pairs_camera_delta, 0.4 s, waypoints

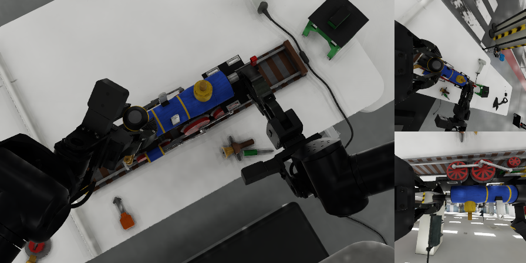R 107 -119 1022, -47 -81 34, -9 -34 -94, 22. L -112 -28 925, 29 -32 90, 86 49 -10, 49. Camera 1101, 0 -21 -98

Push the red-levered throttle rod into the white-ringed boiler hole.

R: position x=-10 y=+6 z=-1 rotation rx=+1.5 ry=-0.7 rz=-0.2 grip=-22 | L: position x=+1 y=+0 z=+0 grip=-43
